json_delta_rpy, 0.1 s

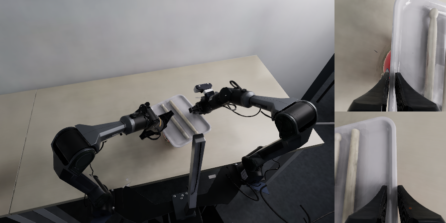R 286 -149 134, 43 37 -82, 30 -92 -26, 14. L 226 32 135, 41 -24 -88, 32 -87 38, 7. Camera -292 105 895, 61 -12 -78, -20 -98 0

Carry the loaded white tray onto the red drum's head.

{"right": {"position": {"x": -2.2, "y": -0.2, "z": 0.1}, "rotation": {"roll": 0.0, "pitch": -0.3, "yaw": 0.0}, "grip": 0.00}, "left": {"position": {"x": -2.0, "y": -0.2, "z": 0.0}, "rotation": {"roll": 0.0, "pitch": 0.1, "yaw": -0.2}, "grip": 0.00}}
